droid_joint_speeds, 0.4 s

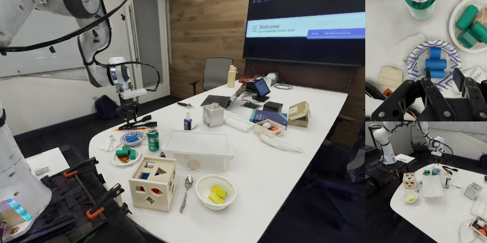R joints 19 46 16 -102 -29 138 -37, 523 328 151, 0 -16 -99, -100 0 0, 43. Camera 81 -513 586, 64 63 -44, 69 -72 -2

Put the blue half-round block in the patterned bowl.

done
